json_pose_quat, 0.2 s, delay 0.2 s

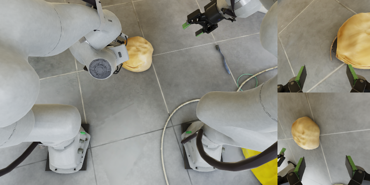R 470 -254 182, 0 57 -82, -1 -82 -57, 87. L 390 124 139, 69 1 -73, -32 -89 -32, 87. Camera -118 23 920, 35 -4 -94, -1 -100 4
{"right": {"position": [0.470, -0.254, 0.182], "rotation": [0.300, -0.954, 0.004, 0.001], "gripper": 0.087}, "left": {"position": [0.390, 0.124, 0.139], "rotation": [0.091, -0.905, 0.212, -0.357], "gripper": 0.087}}

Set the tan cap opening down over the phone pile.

{"done": true}
